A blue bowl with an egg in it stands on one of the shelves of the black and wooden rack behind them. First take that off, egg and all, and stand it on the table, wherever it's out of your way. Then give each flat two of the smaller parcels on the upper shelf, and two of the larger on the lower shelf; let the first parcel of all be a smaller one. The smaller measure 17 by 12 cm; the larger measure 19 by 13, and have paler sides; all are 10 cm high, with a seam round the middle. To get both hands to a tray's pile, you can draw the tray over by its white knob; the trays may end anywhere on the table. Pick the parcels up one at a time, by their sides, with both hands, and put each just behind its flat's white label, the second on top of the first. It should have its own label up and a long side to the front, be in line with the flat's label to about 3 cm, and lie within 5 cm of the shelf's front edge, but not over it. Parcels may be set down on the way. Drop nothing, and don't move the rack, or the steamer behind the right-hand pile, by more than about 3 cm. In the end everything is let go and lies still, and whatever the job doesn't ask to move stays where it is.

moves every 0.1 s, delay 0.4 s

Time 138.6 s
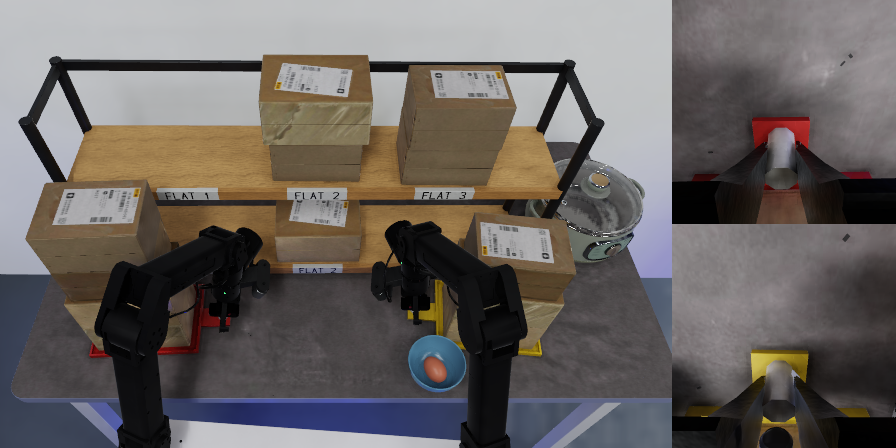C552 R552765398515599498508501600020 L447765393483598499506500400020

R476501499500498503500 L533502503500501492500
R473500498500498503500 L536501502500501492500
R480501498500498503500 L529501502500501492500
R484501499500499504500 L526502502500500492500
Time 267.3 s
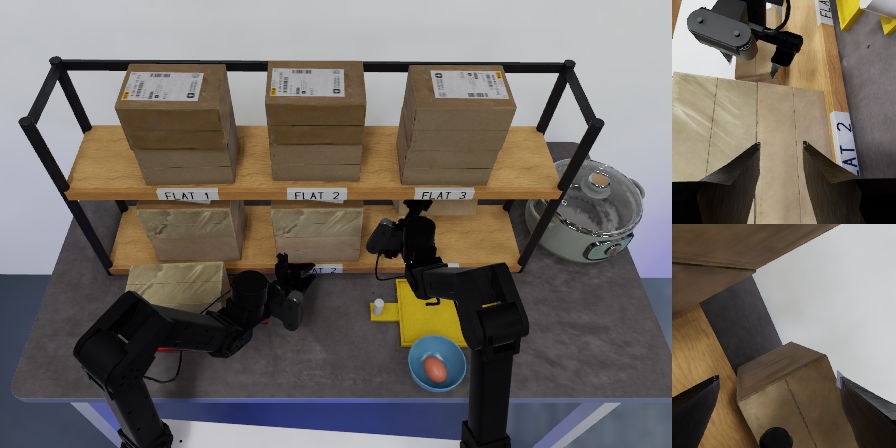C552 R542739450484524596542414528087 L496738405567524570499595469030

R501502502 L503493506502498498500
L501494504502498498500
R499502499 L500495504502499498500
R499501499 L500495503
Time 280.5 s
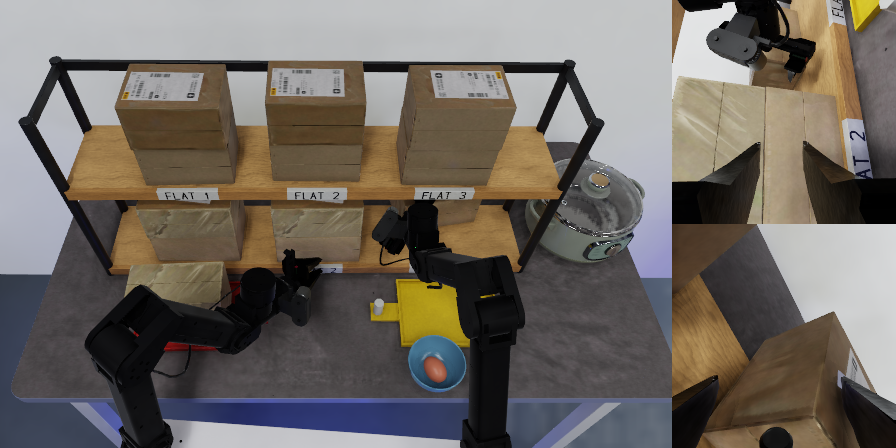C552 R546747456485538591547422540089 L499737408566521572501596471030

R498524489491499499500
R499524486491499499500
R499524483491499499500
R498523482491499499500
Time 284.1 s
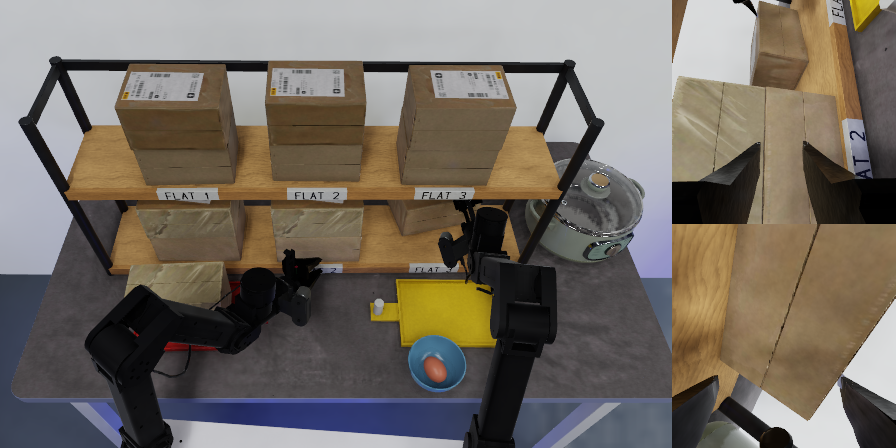C552 R589746453507540591461417539088 L499737408566521572501596471030

R507492511504499490500
R505492510503500492500
R504493509502500494500
R503494509502500494500
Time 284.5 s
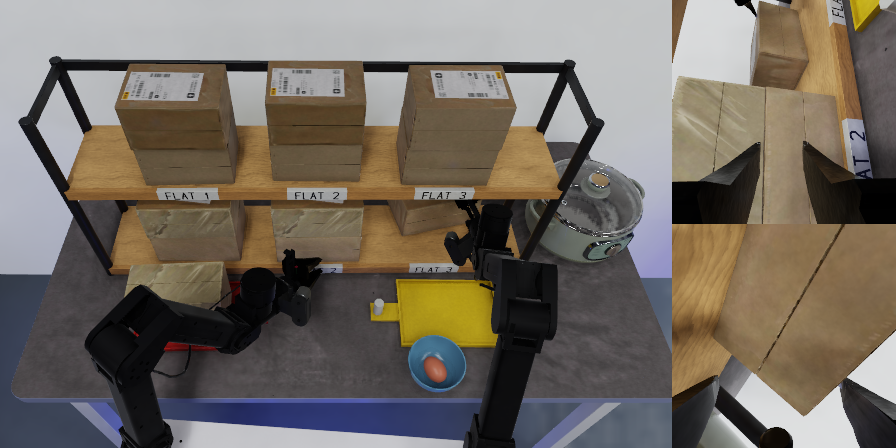C552 R592746456509538592448423536088 L499737408566521572501596471030

R502494509502500495500
R502495509502501495500
R501496505502501496500
R502496502502501497500
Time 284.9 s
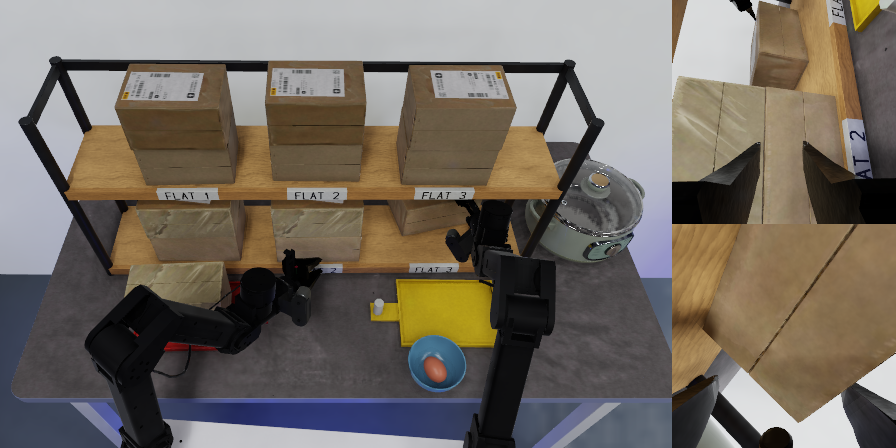C552 R593745459510535593442426534088 L499737408566521572501596471030

R502496501
R502496501
R501497501
R501496501
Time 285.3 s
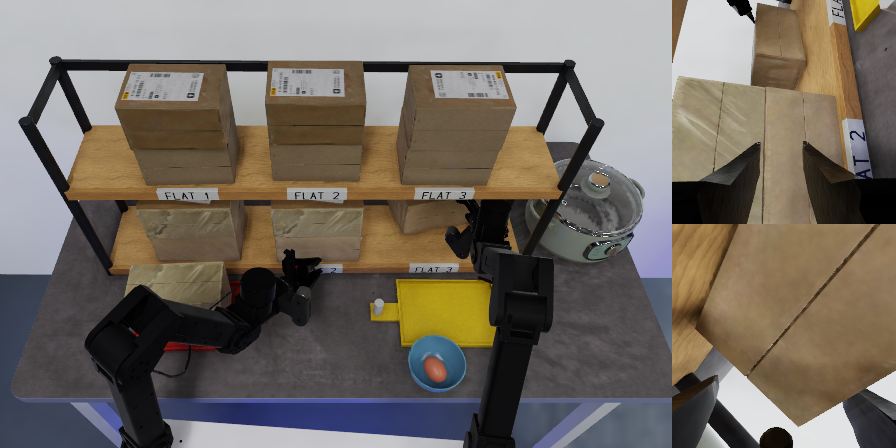C552 R593745462511533594439428533088 L499737408566521572501596471030

R501497501
R501497501
R501497501
R500498501
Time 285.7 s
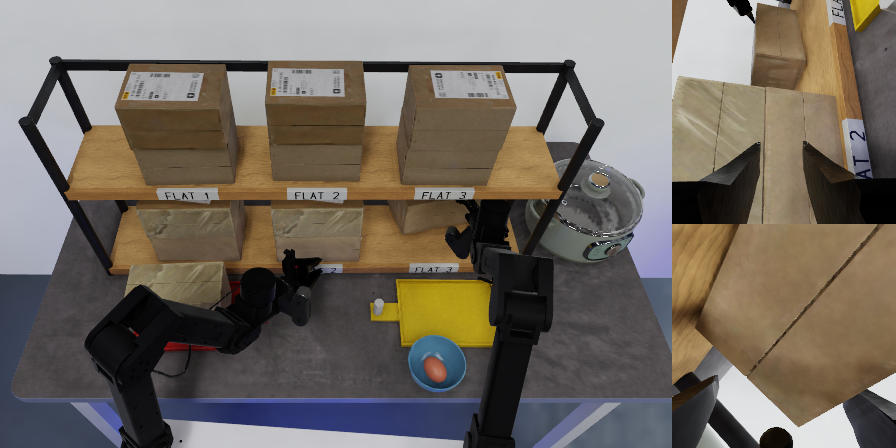C552 R594745462511533594439428533088 L499737408566521572501596471030

R500498500
R500498500
hold
hold
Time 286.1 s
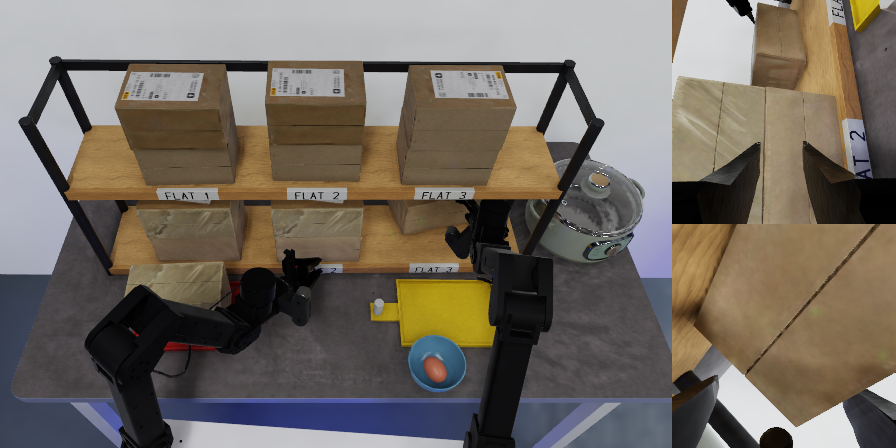C552 R594745462512533594438428533088 L499737408566521572501596471030

hold
R500504499499500500500
R500508498498500501500
R499515496495500501500
R499522494493500501500
R499524492491500502500
R499527489490500503500
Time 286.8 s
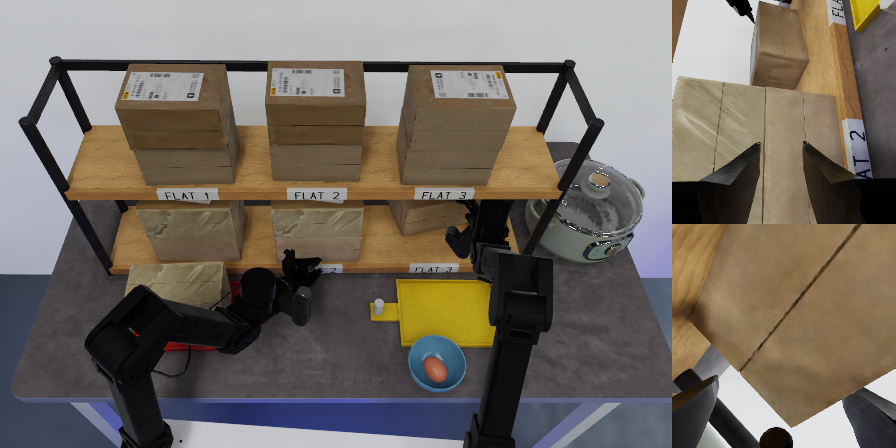C552 R594745462512532594438429533088 L499737408566521572501596471030

R499528486489499505500
R498529483488498505500
R498529481488497506500
R498528481488497507500
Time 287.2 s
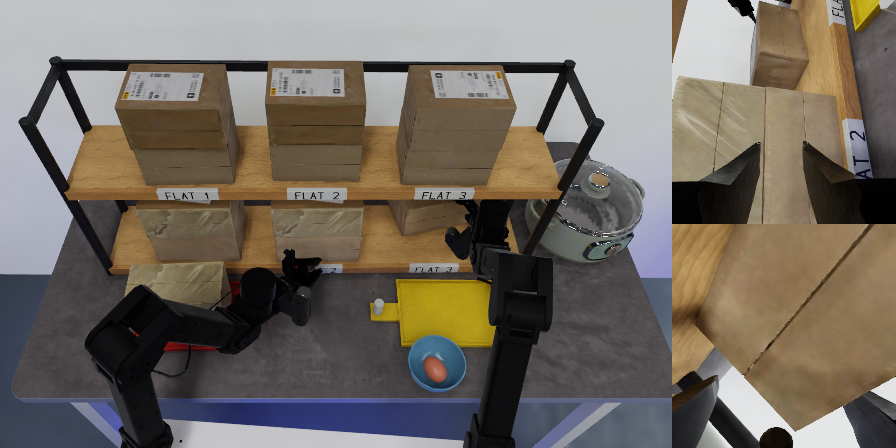C552 R594745462512533594438428533088 L499737408566521572501596471030

R497528480488497507500
R497528480488497507500
R497528479488497507500
R496528479488497507500
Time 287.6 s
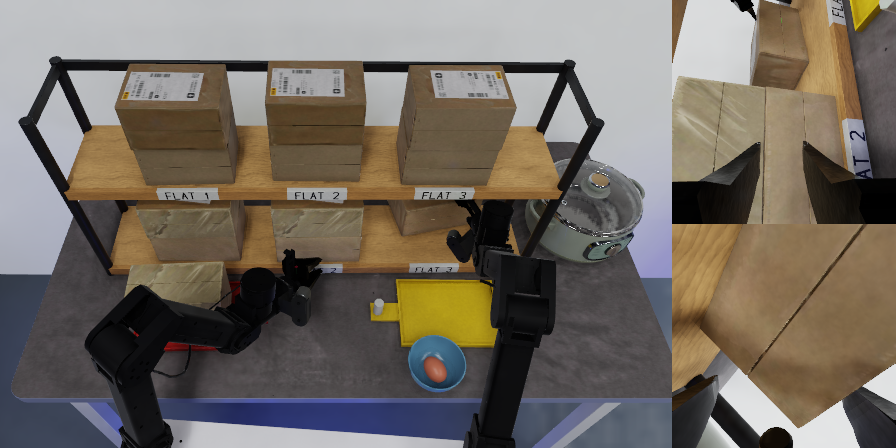C552 R593746459508535593441426533088 L499737408566521572501596471030

R495527479488498508500
R495527480488498508500
R495527480488497507500
R494526480488497507500
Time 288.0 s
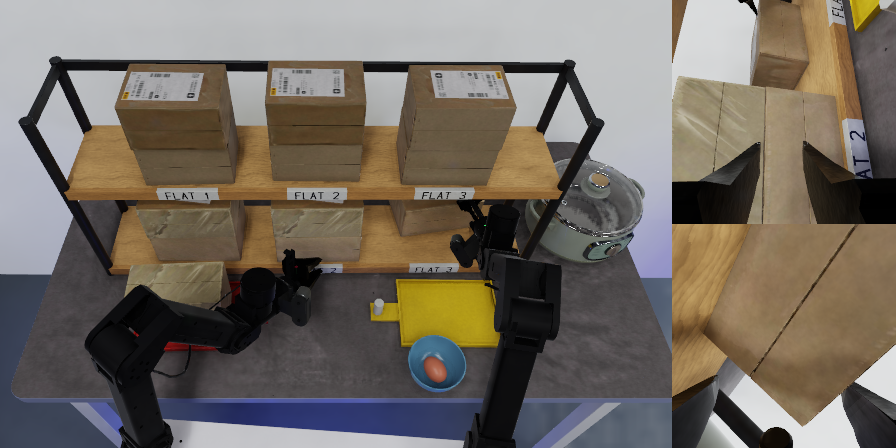C552 R593746455502538592444424533089 L499737408566521572501596471030

R495518487492498505500
R496510494495498503500
R497502497498498501500
R497496499500498501500
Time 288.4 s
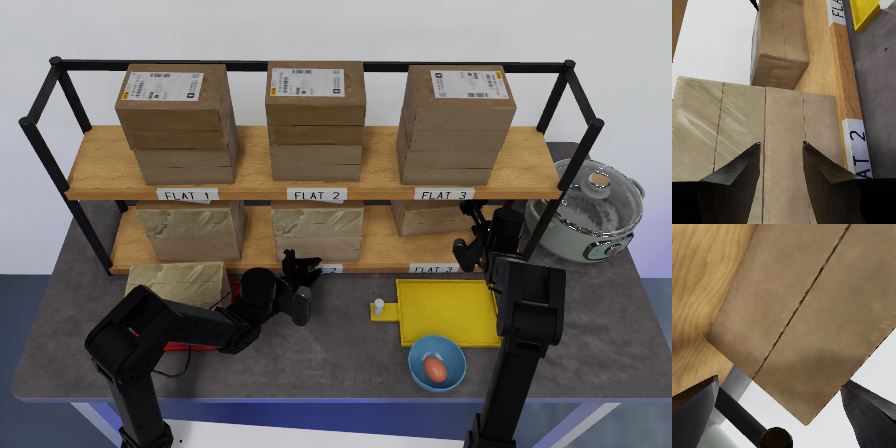C552 R592746452498541591448421534089 L499737408566521572501596471030

R497494496 L508500504500499501500
R498493494 L516501508500498502500
R499494488500499502500 L525503511499496503500
R500498483499499503500 L529504512498495504500
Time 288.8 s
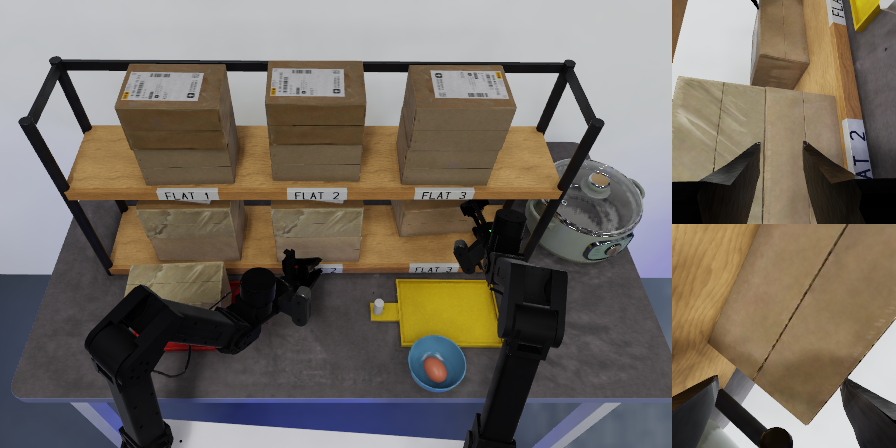C552 R592746451496542591449421534089 L499737408566521572501596471030

R501499480500500505495 L531505513498495505500
R502497479500500507495 L531505514498494505500
R502497481500500509491 L531506514498494505500
R502497483501500510493 L531506513498494504500
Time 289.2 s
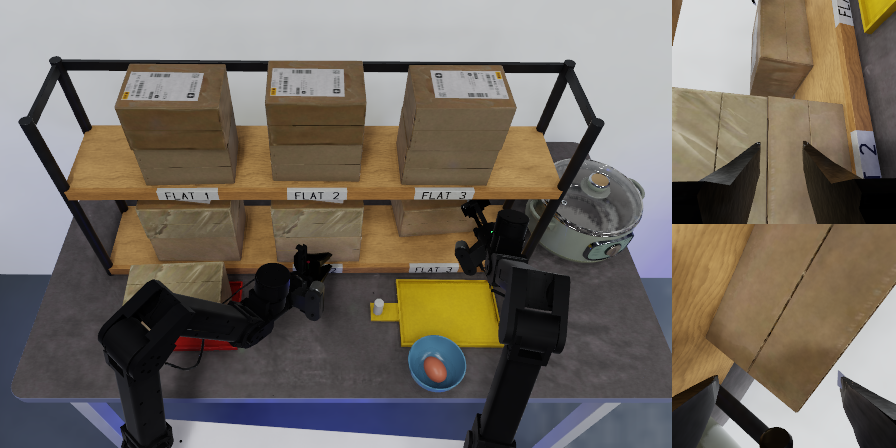C552 R592744448495542591449420533088 L506736411563523574500596471030

R502499490501500511489 L530507514499493504500
R503500496500500512492 L530507515499493504500
R504502500500500513485 L529507517499493504500
R505505502500501515488 L527507519499493504500
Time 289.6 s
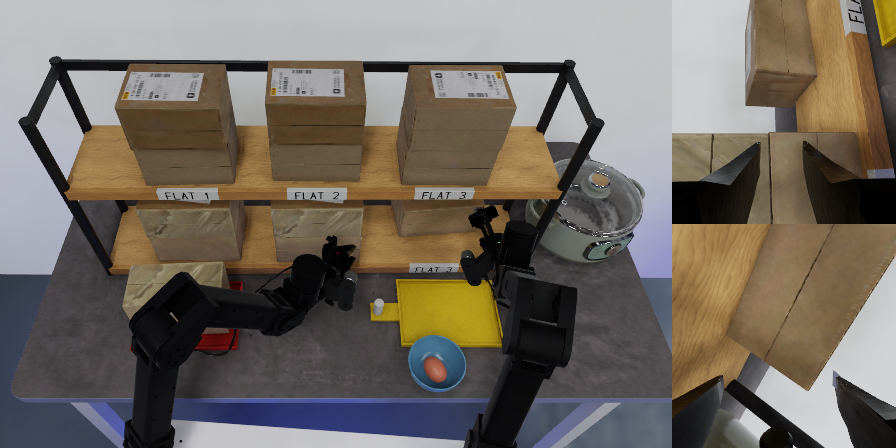C552 R593743440492541591456417534080 L519737417557527578497595470030

R506506504500501516482 L524509521499492504500
R506505505500501516487 L523510522498492503500
R504504506500501516484 L518512526498492502500
R502503506500501514490 L513513526498493501500
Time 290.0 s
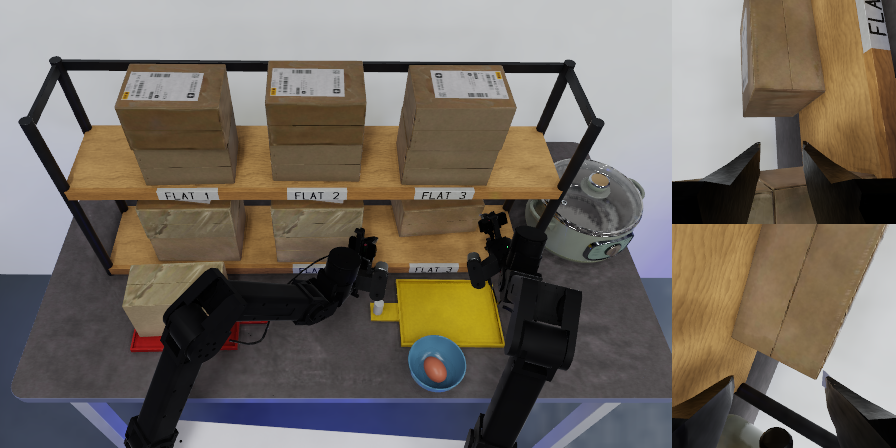C552 R595744439488540591468412534063 L531738424550529582496595469030

R500501504500500510494 L506512518498495501500
R499500505499500508493 L501510517498497500500
R498500506499500507494 L500508517498497499500
R498502505499500506500 L499508518498497499500
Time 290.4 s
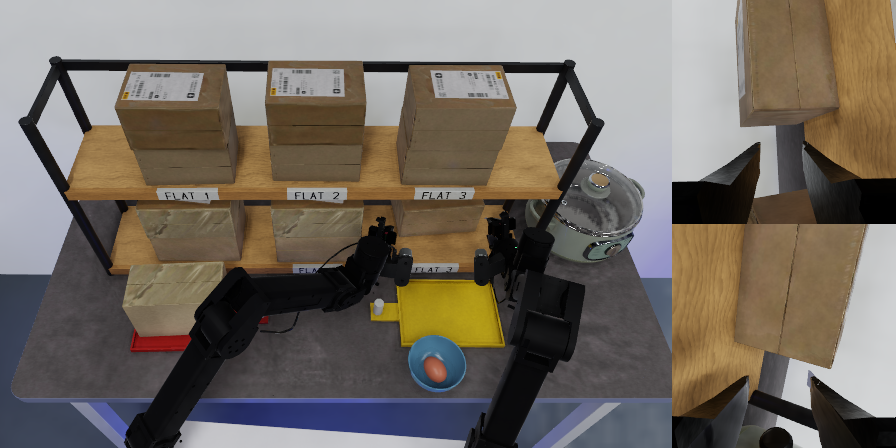C552 R597746441483537591485408535042 L539740434541530586496595468030

R497503504499500505500 L498509515
R497501503499500504500 L500507508
R498500503500500504500 L501506506499500499500
R498500502500500503500 L501506506
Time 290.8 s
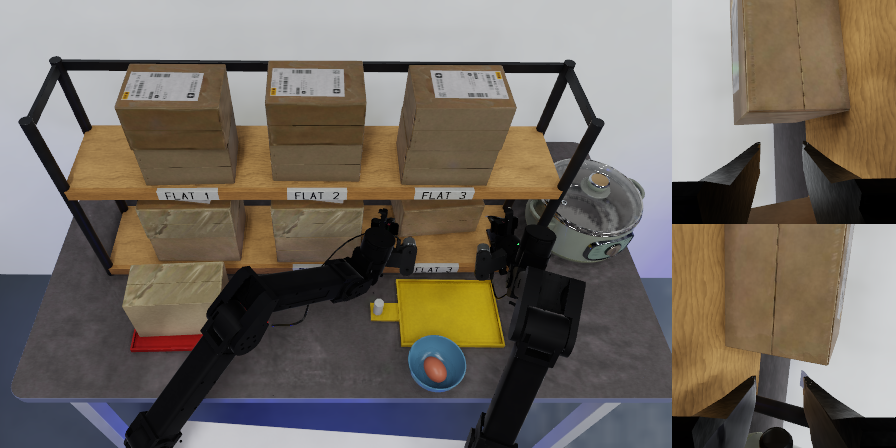C552 R598746443481536591492407535034 L540743441537531587499594467030

R498501502499500503500 L500506507
R498500503499499503500 L499506508498500499500
R498501503499500503500 L500505508
R497503501499500503500 L500506506
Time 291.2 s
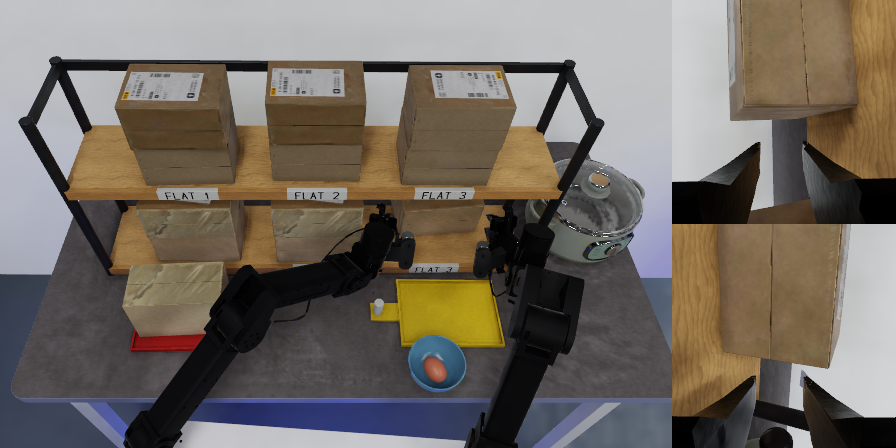C552 R597747444480535591496407535034 L539744444536532588500594466030

R498502500 L501506502
L502506500
L502504500
L502504499
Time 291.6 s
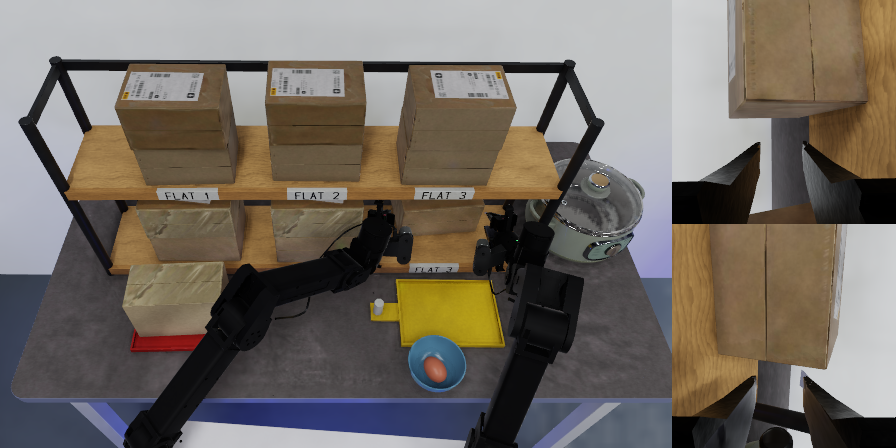C552 R597746446480535592497406535034 L538744448536532588501594465030

L502504499
L502503499
L501502499
hold
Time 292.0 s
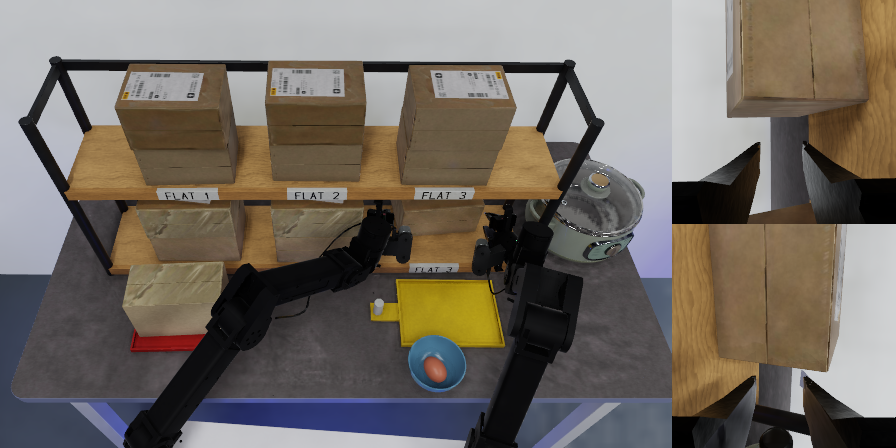C552 R597746446480535591498406535034 L538745448536532588501594465030

hold
R504500504500501500492 L507500501
R508499509501502500492 L514499502500501499500
R507499514502503499494 L513500503499502499500
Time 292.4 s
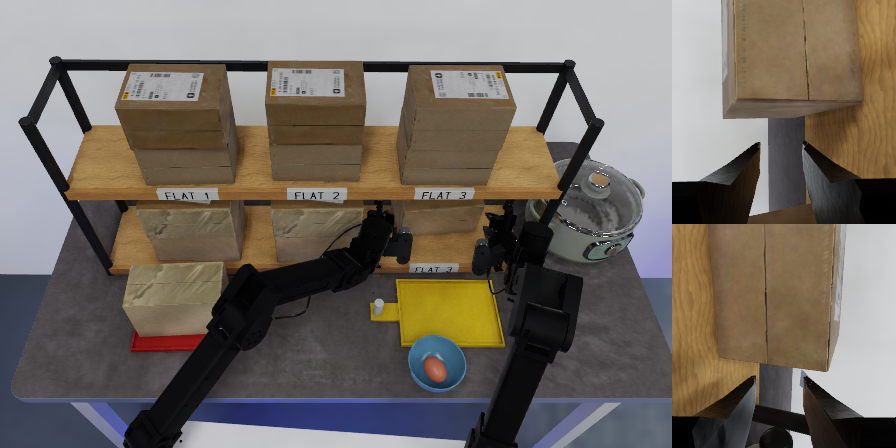C552 R597746446480535591499407536034 L538746448536533587501593464030

R505499518502504498500 L510501504
R502498519502504498500 L505501507499501500500
R500498519501504499500 L502502507
R489499510501499501500 L509500502499504499500
R478500502500494502500 L518498496500507498500
